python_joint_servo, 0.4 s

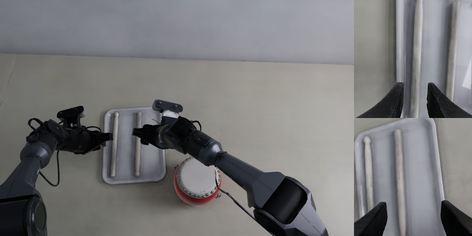R joints 51 130 -109 -4 47 56, 369 120 114, 35 32 -88, 2 -94 -33, 58. L joints 10 98 -53 -33 39 27, 348 293 101, 33 -28 -90, 8 -94 33, 24. Camera -10 57 944, 47 1 -88, 4 -100 1
right.servo_j([0.892, 2.263, -1.894, -0.063, 0.813, 0.969])
right.gripper.move(0.058)
left.servo_j([0.182, 1.703, -0.923, -0.576, 0.687, 0.463])
left.gripper.move(0.024)

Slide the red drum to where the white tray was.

right.servo_j([1.136, 2.026, -1.646, -0.170, 0.907, 1.443])
left.servo_j([0.194, 1.616, -0.884, -0.540, 0.740, 0.409])
left.gripper.move(0.025)
